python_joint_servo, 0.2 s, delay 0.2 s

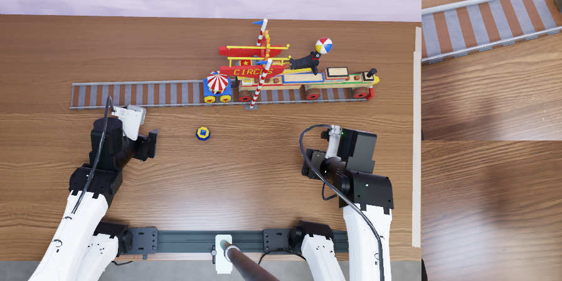R joints -9 52 46 -59 0 0, 205 -282 168, 42 -6 -91, -16 -99 -1, 70. L joints -10 58 32 -20 6 3, 290 188 154, 69 -22 -69, -26 -97 5, 79. Camera 40 21 912, 28 -2 -96, 0 -100 2
right.servo_j([-0.166, 0.901, 0.798, -1.035, 0.002, 0.007])
right.gripper.move(0.070)
left.servo_j([-0.166, 1.007, 0.566, -0.344, 0.111, 0.050])
left.gripper.move(0.079)

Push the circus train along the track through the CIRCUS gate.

left.servo_j([-0.039, 0.939, 0.688, -0.753, 0.055, 0.011])
